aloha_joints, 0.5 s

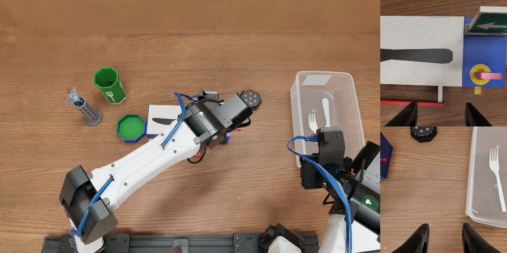R joints -34 51 56 -66 -22 -34, 209 -318 213, 57 5 -82, 9 -100 0, 29. L joints -53 113 105 -68 -19 -49, 305 -65 164, 38 2 -92, -3 -100 -3, 41. Camera 53 -32 861, 35 1 -94, -1 -100 -1
[-0.924, 1.975, 1.837, -1.180, -0.331, -0.853, 0.44, -0.594, 0.890, 0.979, -1.158, -0.378, -0.590, 0.32]

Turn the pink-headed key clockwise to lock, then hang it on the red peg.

[-0.927, 2.292, 2.416, -1.468, -0.256, -0.868, 0.44, -0.594, 0.890, 0.979, -1.158, -0.378, -0.590, 0.32]
